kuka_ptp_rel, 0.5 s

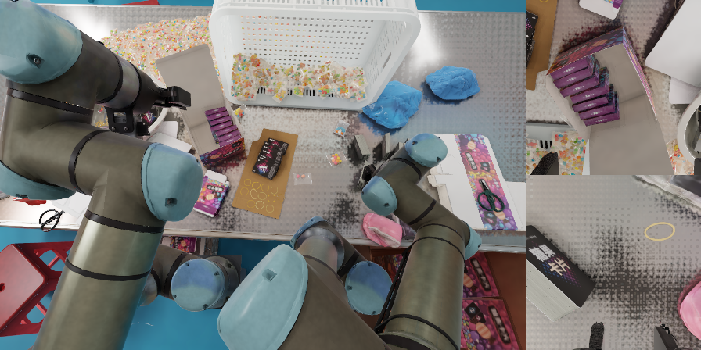R joints 44 -113 146 -123 -90 -156, 278 -297 85, 0 0 -100, -93 -37 0, 36. L joints 74 -126 112 -103 -83 -15, 372 269 417, 46 1 -89, -2 100 0, 88. Camera 34 38 852, 37 2 -93, 1 -100 -2

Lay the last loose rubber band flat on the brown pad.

R: PTP_REL {A1 -8.14, A2 8.86, A3 -1.22, A4 -7.71, A5 -0.25, A6 -7.49}
R: GRIP(36.5)
